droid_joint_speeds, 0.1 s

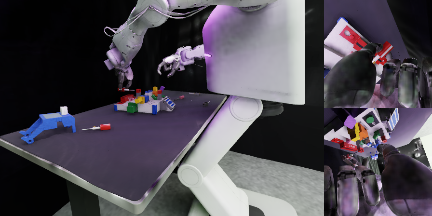R joints 58 -60 21 101 -106 1 12, 443 -114 176, 2 57 -82, -90 -35 -26, 36, tips -41 -72 200, -38 -116 199, -18 -75 99, 1 -78 90, 19 -87 80. L joints 99 -8 -49 41 -122 -27 21, 626 60 99, 49 9 -86, 25 -97 3, 16, tips -41 83 194, -40 108 195, -17 75 101, 3 76 93, 21 82 84. Camera -30 775 243, 47 -85 -26, -88 -48 0

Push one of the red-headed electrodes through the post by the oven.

[0.00, 0.00, 0.00, 0.00, 0.00, 0.00, 0.00, 0.59, 0.000, 0.000, 0.000, 0.000, 0.000, 0.000, 0.000, 0.000, 0.000, 0.000, 0.000, 0.000, 0.000, 0.000, 0.000, 0.02, -0.02, -0.01, 0.06, -0.02, 0.01, -0.03, 1.00, 0.000, 0.000, 0.000, 0.000, 0.000, 0.000, 0.000, 0.000, 0.000, 0.000, 0.000, 0.000, 0.000, 0.000, 0.000]
